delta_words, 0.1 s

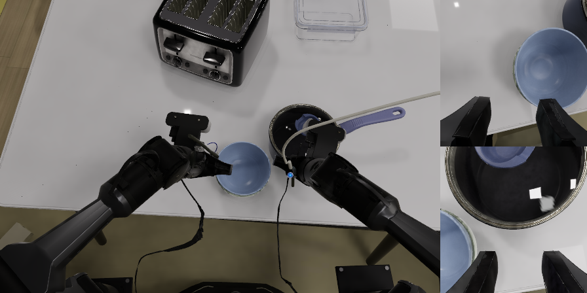R 176 759 282, 1 91 41, 96 11 -26, 34. L -46 724 286, 23 91 35, 96 -14 -26, 34. Camera 903, -1 91 40, 100 1 0

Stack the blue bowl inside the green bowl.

done
